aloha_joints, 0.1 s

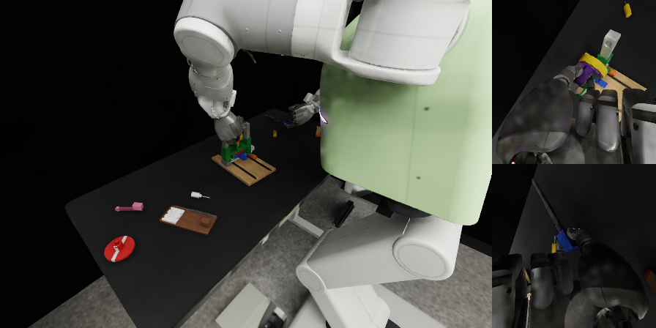R joints 36 -55 39 63 133 -44 -10, 483 -381 51, 83 -14 -54, -17 -98 0, 20, tips -43 -82 195, -42 -110 196, -24 -79 96, -4 -83 91, 16 -88 80. L joints 108 -20 -46 72 90 -38 -32, 500 34 151, 40 -76 -51, -71 9 -70, 17, tips -42 81 194, -42 107 195, -25 76 99, -5 79 94, 14 82 85. Camera -67 610 564, 53 -62 -57, -76 -65 0
[1.882, -0.345, -0.797, 1.264, 1.567, -0.663, -0.560, 0.18, -0.042, 0.081, 0.194, -0.042, 0.107, 0.195, -0.025, 0.076, 0.099, -0.005, 0.079, 0.094, 0.014, 0.082, 0.085, 0.636, -0.962, 0.682, 1.102, 2.328, -0.759, -0.180, 0.21, -0.043, -0.082, 0.195, -0.042, -0.110, 0.196, -0.024, -0.079, 0.096, -0.004, -0.083, 0.091, 0.016, -0.088, 0.080]

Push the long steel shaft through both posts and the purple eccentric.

[1.882, -0.345, -0.797, 1.264, 1.567, -0.663, -0.560, 0.00, -0.042, 0.081, 0.194, -0.042, 0.108, 0.195, -0.025, 0.076, 0.099, -0.005, 0.079, 0.094, 0.014, 0.082, 0.085, 0.625, -1.013, 0.698, 1.176, 2.383, -0.746, -0.136, 0.00, -0.044, -0.081, 0.195, -0.042, -0.110, 0.196, -0.024, -0.079, 0.096, -0.004, -0.083, 0.091, 0.016, -0.088, 0.080]
